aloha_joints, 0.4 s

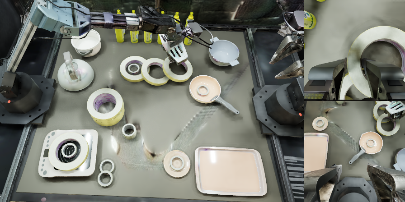R joints 2 -62 40 -2 82 1, -3 -323 267, -2 51 -86, 100 4 0, 43. L joints 17 41 -25 11 62 -15, 206 -67 42, 21 -16 -96, -86 -50 -10, 24. Camera -368 2 730, 48 0 -88, 4 -100 2
[0.289, 0.722, -0.442, 0.192, 1.086, -0.256, 0.43, 0.041, -1.078, 0.694, -0.027, 1.434, 0.025, 0.77]

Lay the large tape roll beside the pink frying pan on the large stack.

[0.240, 0.389, -0.103, 0.131, 1.073, -0.145, 0.17, 0.041, -1.078, 0.694, -0.027, 1.434, 0.025, 0.79]
